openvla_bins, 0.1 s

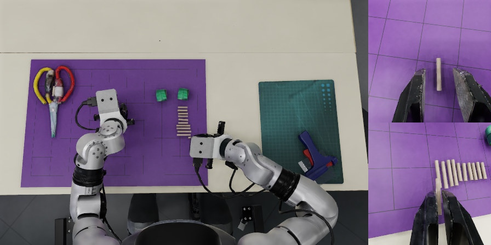R 33 44 836, -63 -16 76, 10 -99 -13, 4. L -183 -42 855, -11 -48 87, 99 -15 4, 27. Camera 864, 2 -18 -98

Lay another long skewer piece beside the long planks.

126 129 129 129 127 125 0 128 128 128 128 128 128 82
